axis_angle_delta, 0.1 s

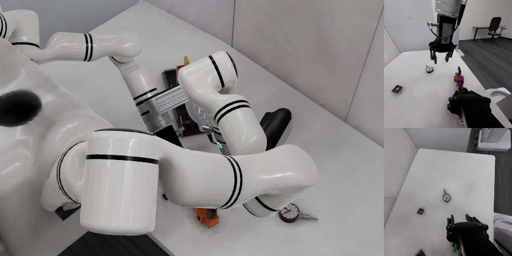R 330 -174 115, 18 -17 -97, -96 -24 -13, 46. L 278 -56 58, -15 -75 -64, -98 20 -1, 8. Camera -194 -531 1012, 47 46 -75, 70 -71 0

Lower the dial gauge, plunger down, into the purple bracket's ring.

right position: 3.6 -1.7 -1.3; rotation: -0.82 -0.01 0.57 17.4; gripper: 5.7
left position: 0.0 0.0 0.0; gripper: 0.0
